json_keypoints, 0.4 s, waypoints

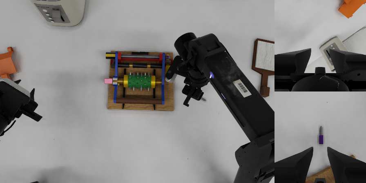R 342 -196 58, -12 -23 -97, -86 50 -1, 30. L 322 340 124, 75 -5 -66, 46 76 47, 41. Camera 160 5 759, 24 0 -97, 2 -100 0
{"right": {"points": [356.3, -168.8, 173.6, 363.2, -208.8, 58.0, 320.3, -183.8, 57.4]}, "left": {"points": [231.5, 345.9, 202.6, 335.8, 363.1, 138.1, 307.9, 316.9, 109.6]}}

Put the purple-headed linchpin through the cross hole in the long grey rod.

{"right": {"points": [349.6, -176.5, 129.0, 356.7, -216.7, 13.4, 313.0, -191.8, 13.0]}, "left": {"points": [231.5, 346.0, 202.8, 335.9, 363.4, 138.4, 307.8, 316.7, 109.6]}}
